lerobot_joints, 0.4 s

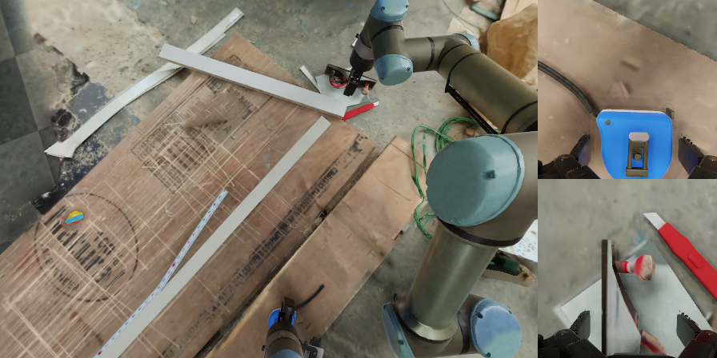R joints 50 -46 80 -121 -89 -64, 631 -550 -26, -3 6 -100, -42 90 7, 88. L joints 48 -105 151 -137 -90 -70, 283 132 26, 0 0 -100, -47 88 0, 87. Camera 484 -23 842, 12 -12 -99, -70 -71 0
{"right_j1.pos": 50.4, "right_j2.pos": -46.3, "right_j3.pos": 80.0, "right_j4.pos": -121.0, "right_j5.pos": -88.6, "right_j6.pos": -64.1, "right_grip.pos": 100, "left_j1.pos": 47.5, "left_j2.pos": -104.9, "left_j3.pos": 150.9, "left_j4.pos": -136.8, "left_j5.pos": -90.3, "left_j6.pos": -69.8, "left_grip.pos": 99}

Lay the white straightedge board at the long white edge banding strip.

{"right_j1.pos": 50.7, "right_j2.pos": -50.3, "right_j3.pos": 77.7, "right_j4.pos": -114.8, "right_j5.pos": -88.4, "right_j6.pos": -63.8, "right_grip.pos": 100, "left_j1.pos": 47.6, "left_j2.pos": -111.1, "left_j3.pos": 147.3, "left_j4.pos": -127.0, "left_j5.pos": -90.3, "left_j6.pos": -69.7, "left_grip.pos": 100}
